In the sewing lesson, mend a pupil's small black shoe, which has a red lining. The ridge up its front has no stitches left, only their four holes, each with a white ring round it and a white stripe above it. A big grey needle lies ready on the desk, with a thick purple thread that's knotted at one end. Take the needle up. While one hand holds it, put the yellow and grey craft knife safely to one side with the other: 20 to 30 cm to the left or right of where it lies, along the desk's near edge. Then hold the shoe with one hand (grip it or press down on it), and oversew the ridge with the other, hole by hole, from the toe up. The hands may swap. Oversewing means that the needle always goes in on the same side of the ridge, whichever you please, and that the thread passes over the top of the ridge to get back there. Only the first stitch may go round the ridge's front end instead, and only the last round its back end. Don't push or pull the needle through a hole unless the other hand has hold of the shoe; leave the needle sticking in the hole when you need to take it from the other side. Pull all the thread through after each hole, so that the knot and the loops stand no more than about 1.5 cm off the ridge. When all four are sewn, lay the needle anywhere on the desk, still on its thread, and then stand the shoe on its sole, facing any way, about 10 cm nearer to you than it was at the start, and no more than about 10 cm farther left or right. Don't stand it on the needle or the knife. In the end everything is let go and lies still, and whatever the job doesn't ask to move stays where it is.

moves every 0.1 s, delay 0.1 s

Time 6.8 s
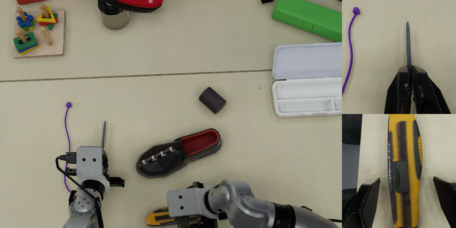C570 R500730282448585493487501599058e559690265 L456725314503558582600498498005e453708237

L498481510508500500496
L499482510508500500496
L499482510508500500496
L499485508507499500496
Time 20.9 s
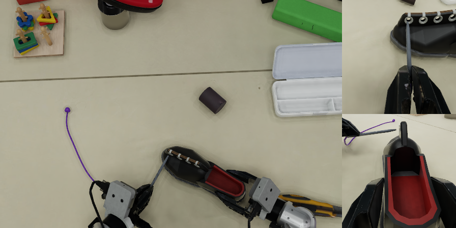C570 R520724298415518550551501586049e565699232 L484721296555542573584476450005e451706220

L507501509
L510501514
L513499519
L514500523
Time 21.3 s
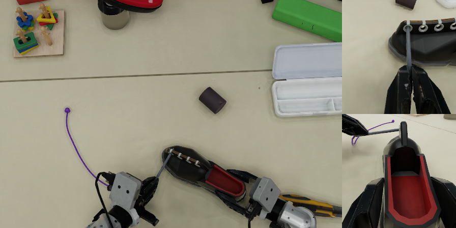C570 R520723298415517551551500586049e565699232 L488720301555542572583476450005e453708227

L514500523
L514501523
L514501523
L509502515
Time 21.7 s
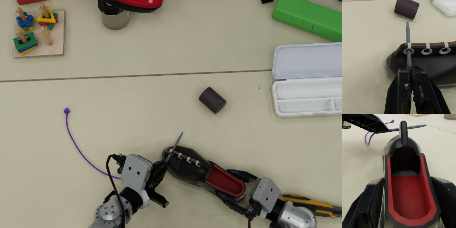C570 R520723298415517550551501586049e565699232 L493719310556542572583475450005e456709236

L504503506
L501503501
hold
L500501501499501500514
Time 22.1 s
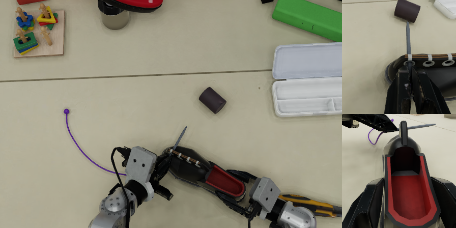C570 R520724298416518550551501586049e565699232 L494720311555542572583475450006e457709238

L500500501500501500513
L500500500500500500510
hold
hold
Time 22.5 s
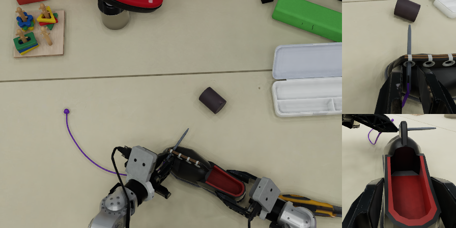C570 R520724298415518550551501586049e565699232 L494720311556543571583475450016e457709239

hold
L498486505497501502500
L497474510494501504500
L501480512488502508500
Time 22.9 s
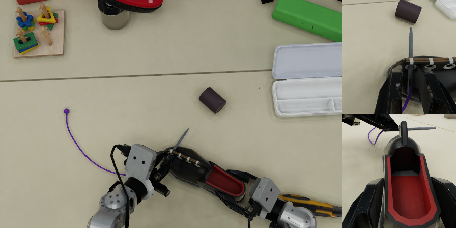C570 R520724298415518550551501586049e565699232 L493715314555545571583477450016e458708244

L505495510483502510500
L507509509480503511506
L507513508482502510506
L506513506485502509500
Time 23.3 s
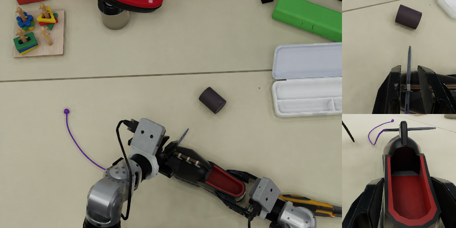C570 R520724298415518550551501586049e565699232 L495713318551562560585478452021e461702259

L506511503490502505500
L507510500494502502500
L506508501
L505506503
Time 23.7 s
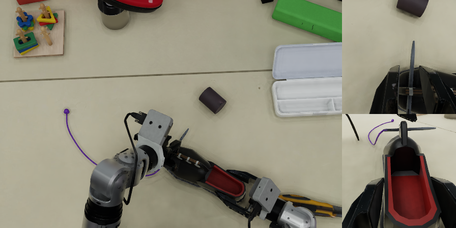C570 R520724298415518550551501586049e565699232 L497717319548569554585477453022e460699263

L505506503499501500500e495497503
L504505503e494496503
L503502502
L504498502
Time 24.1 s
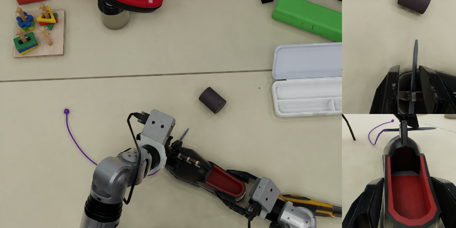C570 R520724298415518550551501586049e565699232 L498719319549570552585477452022e459699263

L502497502
L501497502
L500497502
L501496502
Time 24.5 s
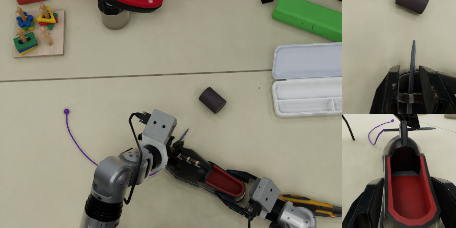C570 R520724298415518550551501586049e565699232 L498719320549570552585477452022e459699263

L500497502
L500498501
hold
hold
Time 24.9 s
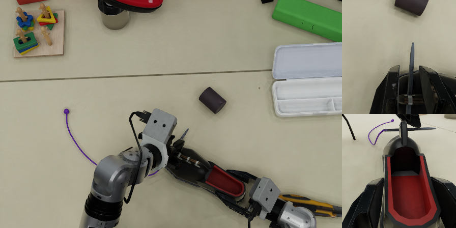C570 R520724298415518550551501586049e565699232 L498718320549570552585477452022e459697265

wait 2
L501502499497503503500
L502505498494506505500
L503509496490509506500
L503512494489509507500
L501510495492506505500
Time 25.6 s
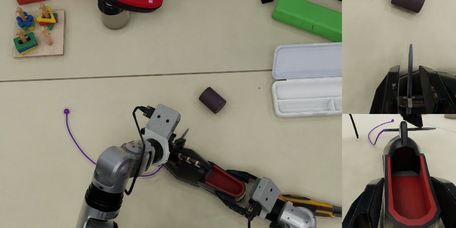C570 R520724298415518550551501586049e565699232 L499719320549576543582478447022e459694268

L500507495495503502500e496494504
L499504497498501501478
L500501500500500500478
L501500500500500500490
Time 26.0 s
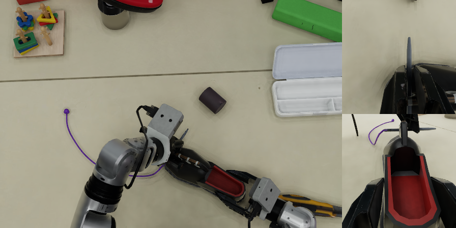C570 R520724298415518550551501586049e565699232 L499721319548579539581477445005e458692269

hold
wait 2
L499499501502496498496
L498498502504491496496
L503497510503492497496
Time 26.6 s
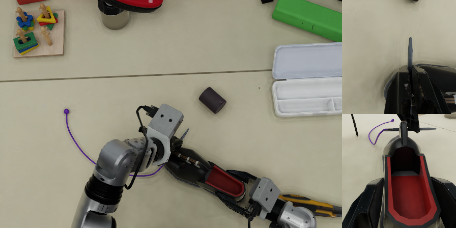C570 R520724298415518550551501586049e565699232 L499721319548577542583477449005e459692270

L508497517502496499496
L513499521
L514500522e506480516
L514501522e508478516
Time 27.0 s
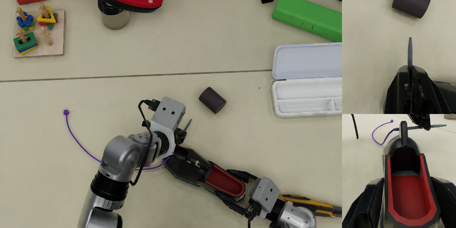C570 R520723298415518550551500586049e565699232 L503719327547576545584477451005e462689272

L514502521
L508503514
L503504506
L500502502
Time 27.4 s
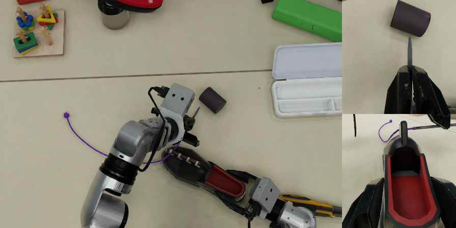C570 R520723298415518550551501586049e565699232 L506720331548576544584476451005e464685275

hold
L500493504508499498496
L501487507515498495496
L503480512520496492496
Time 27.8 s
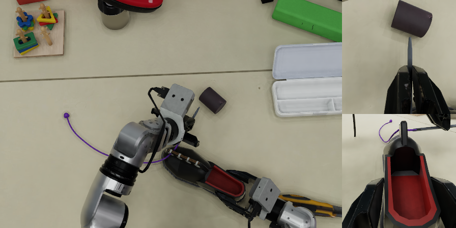C570 R520723298415518550551501586049e565699232 L506719331549572549584477450005e463687274

L504475517522495492496
L505471521522495492496
L506470522520495493496
L507470521518496494496
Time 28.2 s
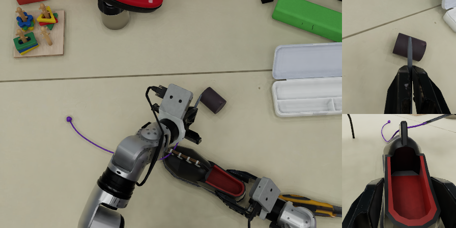C570 R520724298415518550551501586049e565699232 L507711338551554567585482450005e462691271

L507469520517496494496
L507467521516496495496
L506464521516496495496
L505462521515496495496
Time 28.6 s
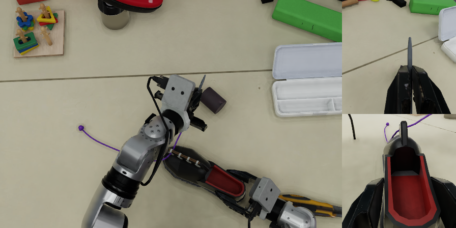C570 R520723298416518551551501586049e565699232 L510701344550538578586486451005e464690272

L505459520515496495496
L504457519514495495496
L503456518514495496496
L501452516514495496496
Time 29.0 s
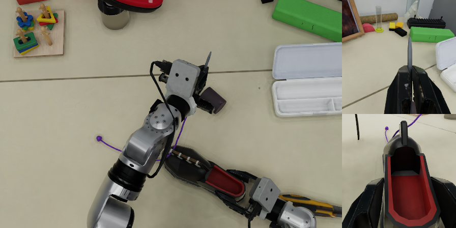C570 R520723298415518550551500586049e565699232 L512688351549523584587489453005e467686275

L500449515514495496496
L500447512513496496496
L499446511513496496496
L497442508513495496496
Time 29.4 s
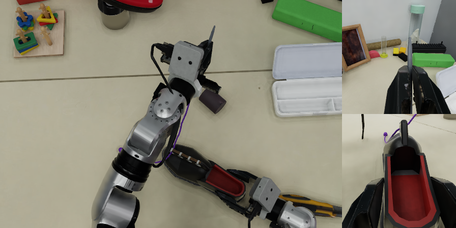C570 R520723298416517551551500586049e565699232 L512668356545506589589493455005e470679278

L497440506513495496496
L496438503513495496496
L495438503513495496496
L496449505510496497496
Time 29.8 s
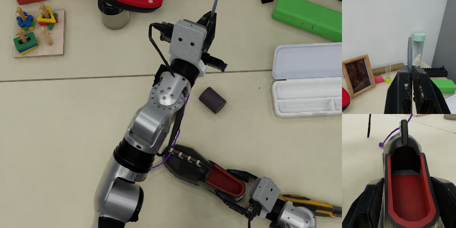C570 R520723298415517550551500586049e565699232 L512647357541491591591496459005e472670281

L497460507507497498496
L499475509503498499496
L502481510
L500490507
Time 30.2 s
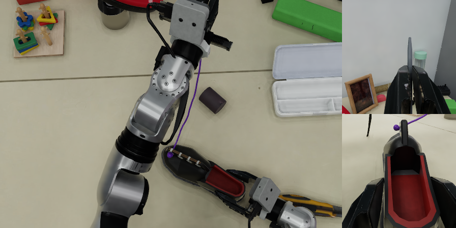C570 R520723298415517550551501586049e565699232 L512638360539487591592495460005e474663281

L498497504
L498499501
L498498501
L499498500
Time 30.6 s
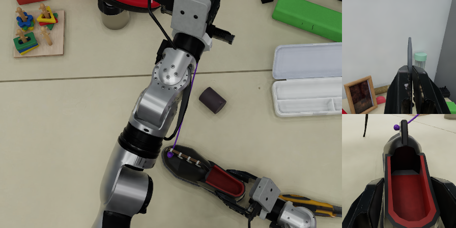C570 R520723298415517550551501586049e565699232 L512638360539488591592495460005e475661281

L499498500
L499497500
L499498500
hold
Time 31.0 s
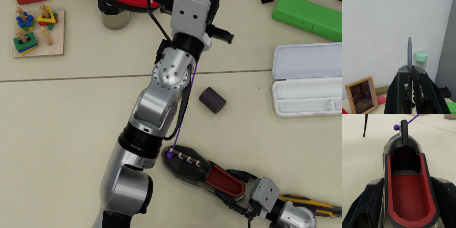C570 R520723298415517550551501586049e565699232 L512637361539487591592496461005e474662281

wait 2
L497491478500502500496
L494482456499504501496
L493476437500507500496
L495477432500509501496
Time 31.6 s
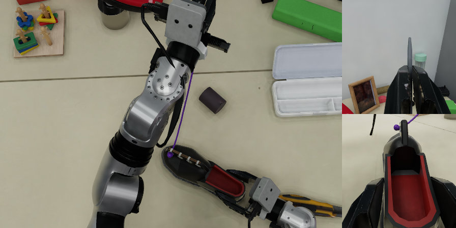C570 R520723298415518550551501586049e565699232 L510631346542486590590497457005e470666281

L489485432502512500496
L485491433503514499496
L480498434505516499496
L478501435505516499496
